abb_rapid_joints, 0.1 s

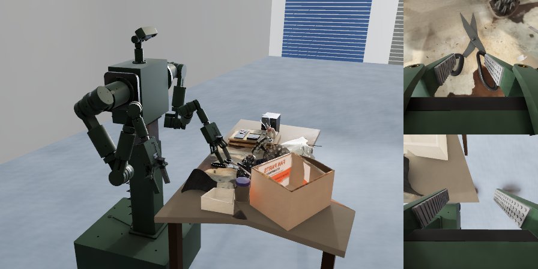R joints 124 -85 72 135 15 -146 -151, 326 -439 121, 34 -1 -94, 0 -100 1, 85. L joints -86 -103 155 -116 34 98 -33, 428 124 30, 55 -16 -82, -29 -96 0, 59. Camera 949 -1674 859, -32 88 -34, 94 34 0
T_ROB_R: MoveAbsJ [123.7,-84.8,72.2,134.7,14.8,-146.0,-151.2], vmax, fine, tool0;
T_ROB_R: g_MoveTo 85.2;
T_ROB_L: MoveAbsJ [-86.5,-103.1,154.7,-116.0,33.6,97.6,-32.9], vmax, fine, tool0;
T_ROB_L: g_MoveTo 58.6;

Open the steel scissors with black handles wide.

T_ROB_L: MoveAbsJ [-86.1,-102.6,154.4,-115.7,33.5,96.8,-32.9], vmax, fine, tool0;
T_ROB_L: g_MoveTo 59.9;
